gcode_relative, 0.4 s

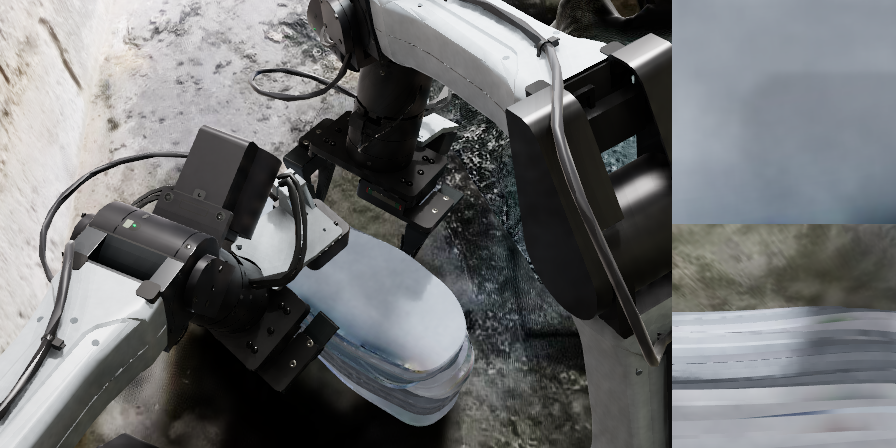R 262 30 96, -31 18 -93, -53 -85 1, 97. L 177 106 97, 27 -21 -94, -67 -74 -2, 97. Camera -124 5 800, 48 6 -87, 3 -100 -5

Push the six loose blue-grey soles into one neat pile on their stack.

T1 G91 G1 X-0.4 Y-0.1 Z0.2 A-0.1 B-0.1 C0.1 S98.0
T2 G91 G1 X0.0 Y-0.4 Z0.2 A0.0 B0.0 C0.1 S97.7
